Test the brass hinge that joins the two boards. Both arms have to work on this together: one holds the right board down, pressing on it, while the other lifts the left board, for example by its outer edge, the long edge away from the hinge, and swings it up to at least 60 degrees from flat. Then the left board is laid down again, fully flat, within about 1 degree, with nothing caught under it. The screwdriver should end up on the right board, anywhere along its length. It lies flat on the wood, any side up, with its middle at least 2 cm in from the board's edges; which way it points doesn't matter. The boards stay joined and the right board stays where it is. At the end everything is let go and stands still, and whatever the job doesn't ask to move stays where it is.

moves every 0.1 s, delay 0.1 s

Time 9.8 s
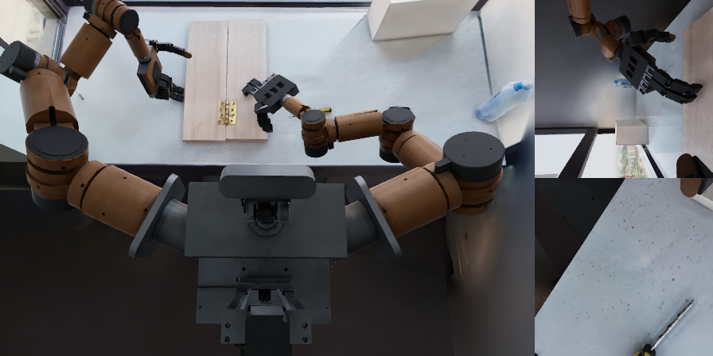C576 R507806387515590458494459409150e608748356 L430782423597516517500574433151e353719375

R500500500 L500500500
R498500500
R499496501
R498493502
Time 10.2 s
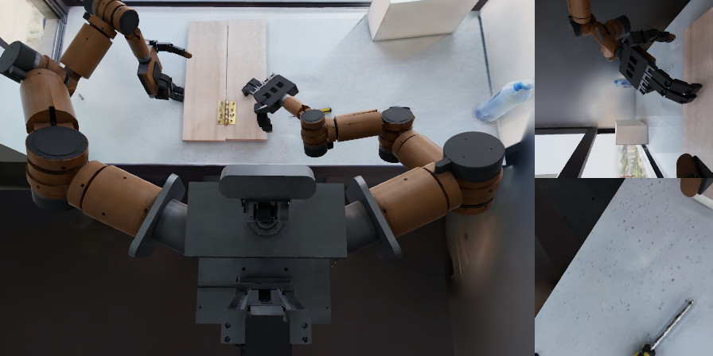C576 R507805387516589458494458409150e607748356 L430782423597516517500574433151e353719375

R498496502
hold
hold
hold
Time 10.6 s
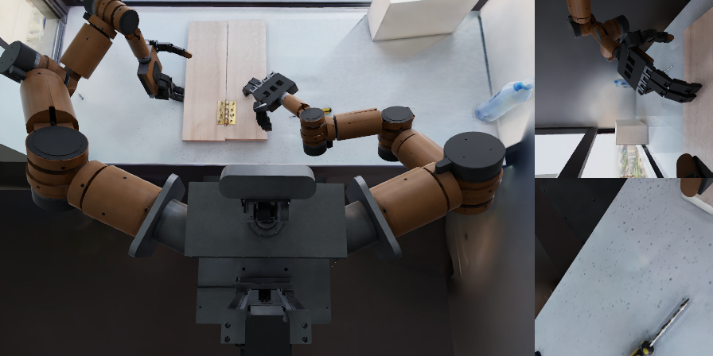C576 R506804388516589458494458409150e607747356 L430782423597516517500574433151e353719375

R501501500
R501502499
R501502499
R501502499
R501502499
hold
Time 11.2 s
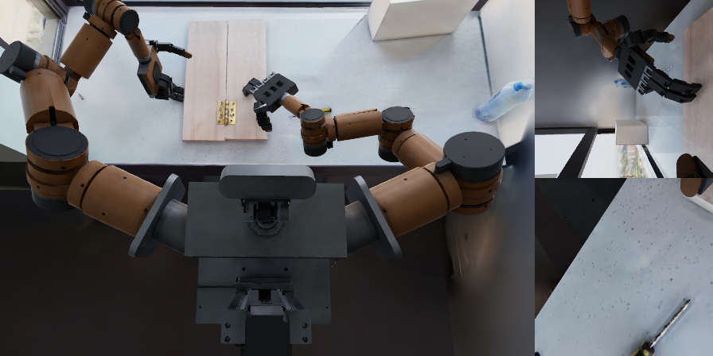C576 R507804387515589458494459409150e607747356 L430782423597516517500574433151e353719375

hold
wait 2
R501501500 L504499500
R501502499 L508499499
R501502499 L510498499
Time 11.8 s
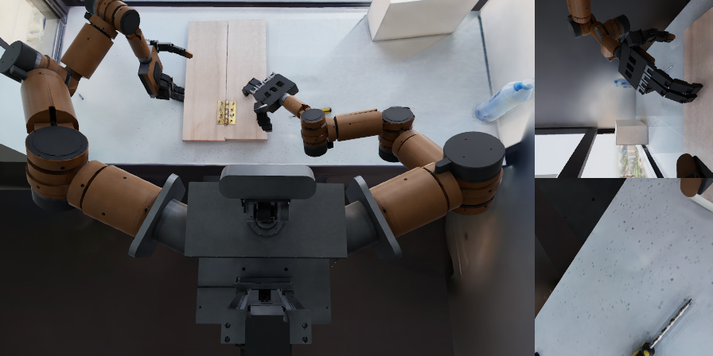C576 R507805387515590458494459409150e607748356 L432782423597516518500574433151e354719376

L511497500
L509494500
L507491500501500501500
L504494500
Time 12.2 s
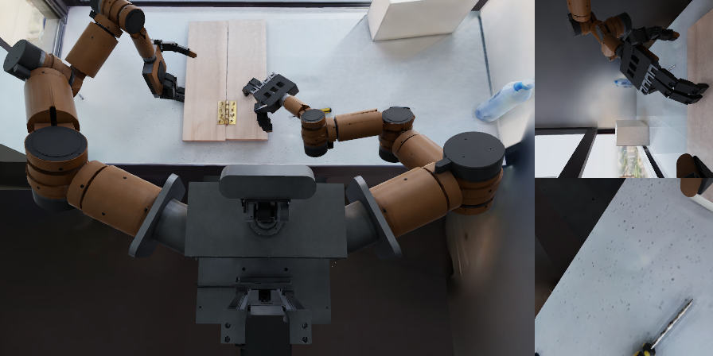C576 R507805387516589458494459409150e607748356 L435780423597516518500574433151e357719376

L503494500
L503492500
L504491500500500501500e508502502
L503492500e509503502
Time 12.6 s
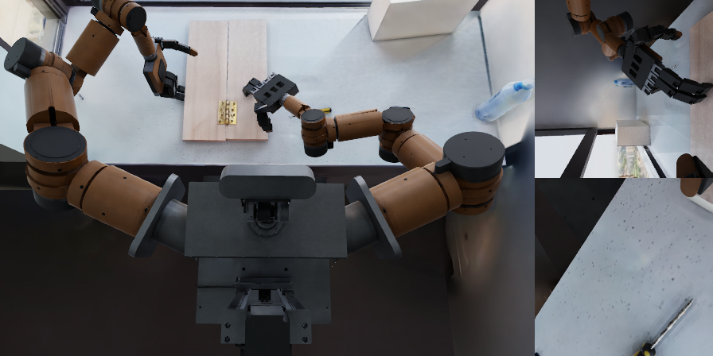C576 R507805387516589458494459409150e607748356 L436777423597518518499574433151e358718377

L504494500
L503494500500501501500
L503494500
L503495501
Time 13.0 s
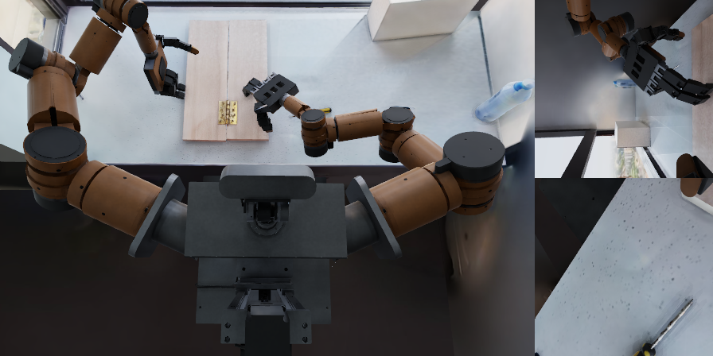C576 R507805387516589458494459409150e607748356 L438774423597519517497574433151e361717378

L501496501
L501496500500500501500
L501497500
L502497500
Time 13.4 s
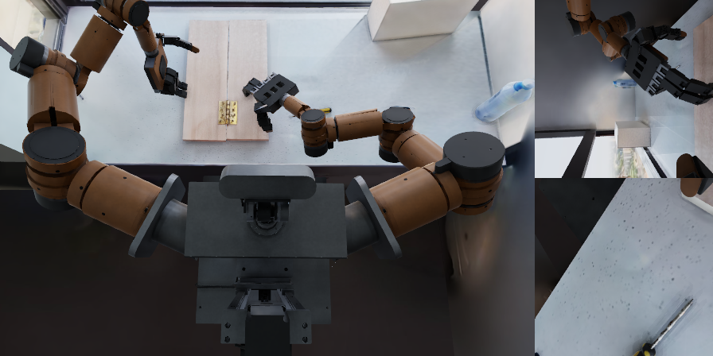C576 R507805387516589458494459409150e607748356 L438773423597520517497574433151e362717378

L501497500
L501497500
L501497500e505503501
L501498500500500501500e505503501
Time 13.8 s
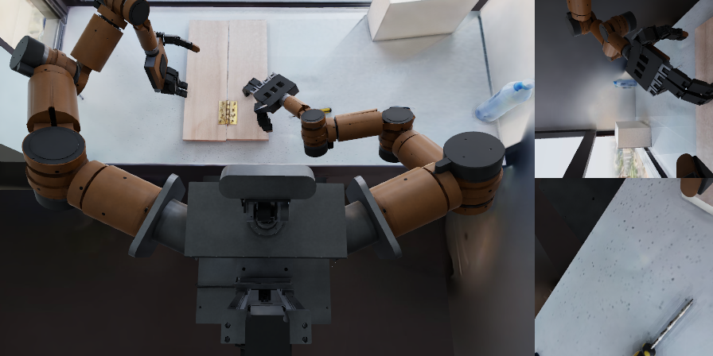C576 R507805387516589458494459409150e607748356 L438772423597520517496574433151e363716379

L502498500
L501497500
L501498500
L501498500
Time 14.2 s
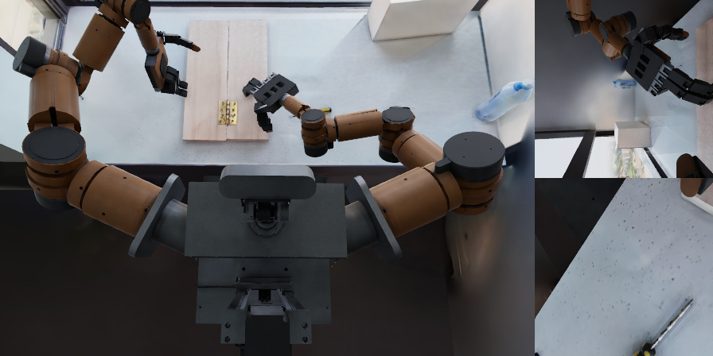C576 R507805387516589458494459409150e607748356 L439771423596521517496574433151e364717379

L501498500
L501498500
L501497500500499501500
L501498500
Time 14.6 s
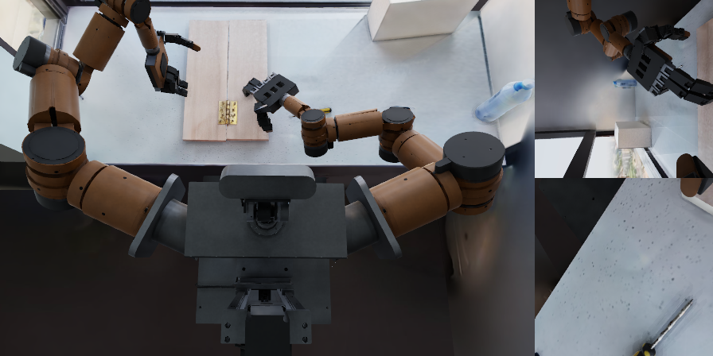C576 R507805387516589458494459409150e607748356 L439770423596521517496574433151e364716379

hold
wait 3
L494500500500501499500
L488500500
R500501499 L485500500500500498500
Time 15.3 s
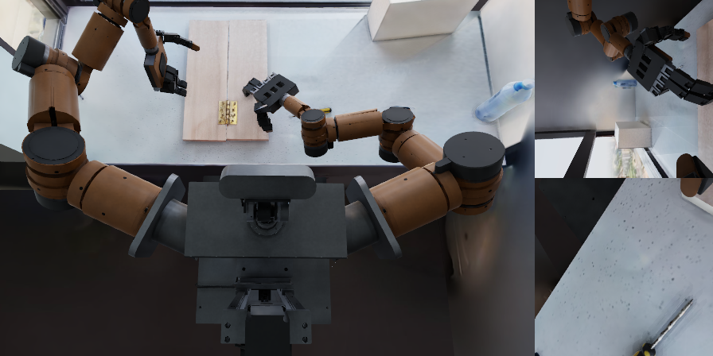C576 R507805387516589458494459409150e607748356 L437770423596521517496574433151e362716379

L486500500
R500501500 L486501501500500498500
L493501500
R501501499 L495505500
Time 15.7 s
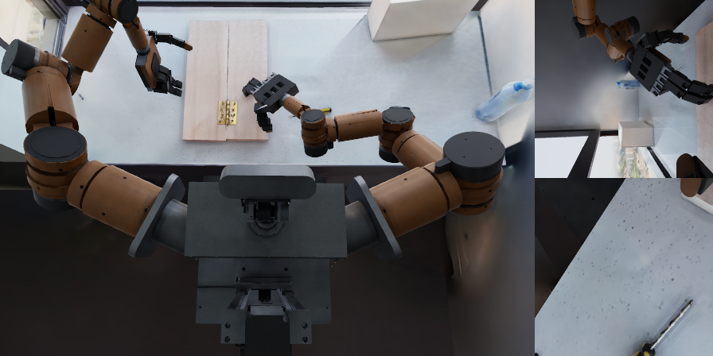C576 R507805387515589458494459409150e607748356 L433770423597517516498574433151e357716377

L495508500
L495509500500500499500
R500501500 L496508500
L496507500
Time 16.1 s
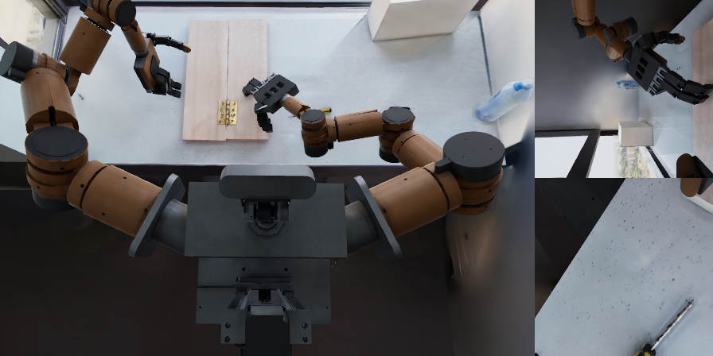C576 R507805387515590458494459409150e607748356 L430773423597516516499574433151e354718376

R501501499 L497506500
R501501499 L498504500
L499504500
L500505500
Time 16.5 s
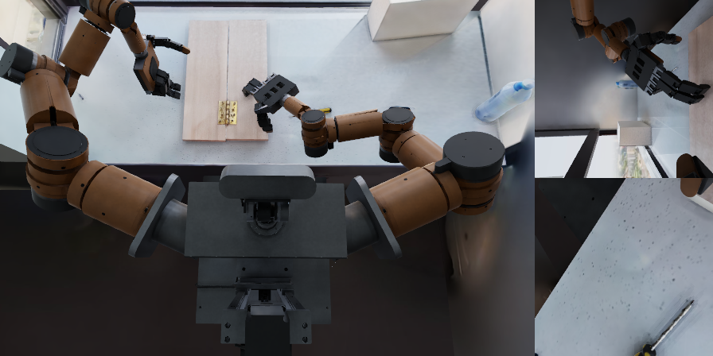C576 R507805387515590458494459409150e608748356 L430775423597516516499574433151e354719376

L501505500
L501504500
L500504500
L500504500
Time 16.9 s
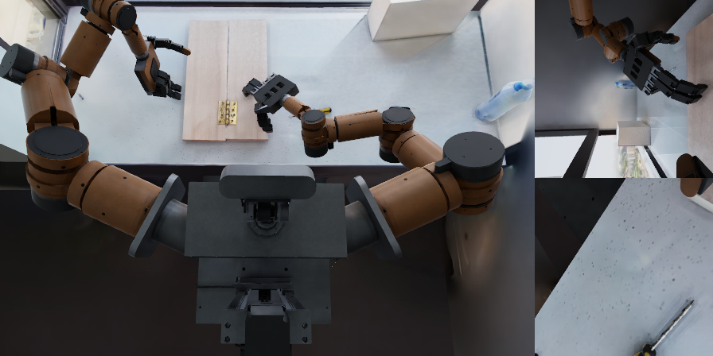C576 R507805387515590458494459409150e608748356 L430777423597516517499574433151e354720375

L501503500
L501503500
L500503499
L500502499
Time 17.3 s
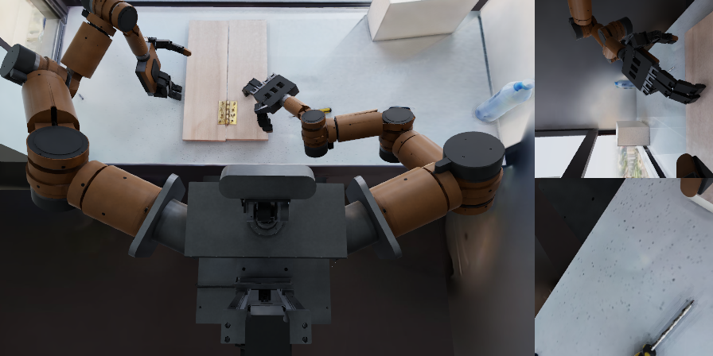C576 R507805387515590458494459409150e608748356 L430779423597516516499574433151e354720375

L500502500
L500502500
L501503500
L501503500
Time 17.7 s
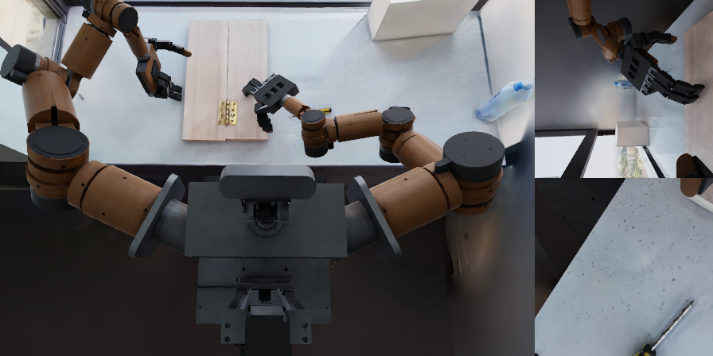C576 R507805387515590458494459409150e608748356 L430780423597516517499574433151e354721375

L500502500
L500502500
L501502500
L501503500
